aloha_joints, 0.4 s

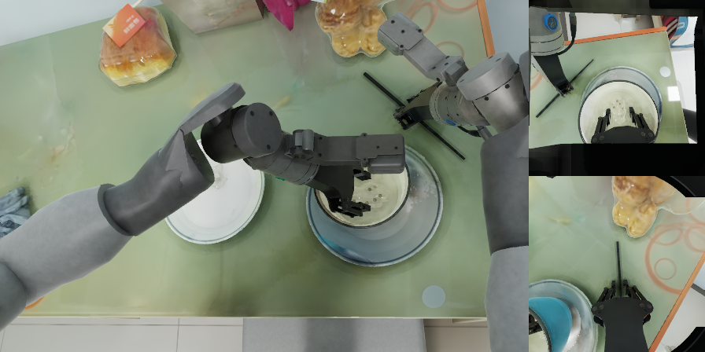R joints 7 20 -2 -82 -23 40 54, 474 -250 18, 44 34 -83, 60 -80 0, 19. L joints -40 2 69 -78 7 53 -54, 323 -169 53, -4 -45 -89, -100 9 0, 44. Camera 125 -220 695, 34 29 -90, 0 -95 -31
[-0.703, 0.043, 1.210, -1.353, 0.129, 0.924, -0.938, 0.61, 0.126, 0.342, -0.037, -1.429, -0.395, 0.704, 0.945, 0.26]

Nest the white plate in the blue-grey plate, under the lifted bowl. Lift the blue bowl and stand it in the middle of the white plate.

[-0.811, 0.181, 1.193, -1.652, 0.121, 1.100, -1.046, 0.62, -0.051, 0.402, 0.094, -1.799, -0.326, 0.897, 1.068, 0.44]
